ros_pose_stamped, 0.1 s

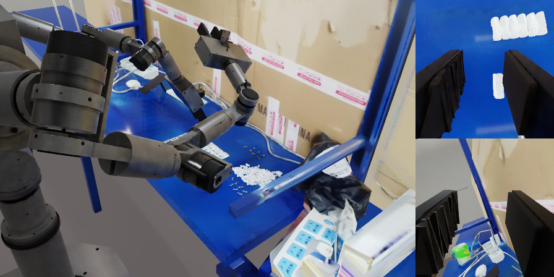R 563 49 316, 23 93 30, 93 -12 -36, 38. L 526 44 34, 44 -8 -90, -15 -99 1, 31. Camera -76 -838 647, 49 68 -55, 81 -58 0
right_pose: {position: {x: 0.5628, y: 0.0488, z: 0.3156}, orientation: {x: -0.528, y: -0.268, z: -0.529, w: 0.608}}
right_gripper: {position: 0.0381}
left_pose: {position: {x: 0.5263, y: 0.0441, z: 0.0341}, orientation: {x: 0.971, y: -0.074, z: 0.227, w: 0.022}}
left_gripper: {position: 0.0309}

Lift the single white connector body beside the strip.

right_pose: {position: {x: 0.5628, y: 0.0488, z: 0.3157}, orientation: {x: -0.528, y: -0.268, z: -0.529, w: 0.608}}
right_gripper: {position: 0.0383}
left_pose: {position: {x: 0.5256, y: 0.0410, z: 0.0342}, orientation: {x: 0.971, y: -0.074, z: 0.226, w: 0.021}}
